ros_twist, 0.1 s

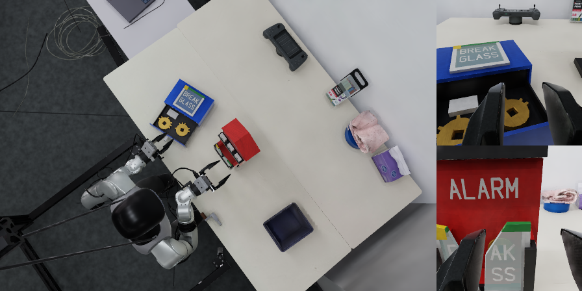R 309 -21 194, 100 0 8, 0 -100 -2, 55. L 219 203 122, 99 7 -9, 7 -100 1, 27. Camera 229 -99 1504, 9 12 -99, 80 -60 0

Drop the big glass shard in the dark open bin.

right_twist: {linear: {x: -0.007, y: 0.011, z: -0.025}, angular: {x: -0.05, y: -0.06, z: -0.01}}
right_gripper: {position: 0.054}
left_twist: {linear: {x: 0.013, y: -0.004, z: 0.026}, angular: {x: -0.01, y: -0.10, z: -0.08}}
left_gripper: {position: 0.028}
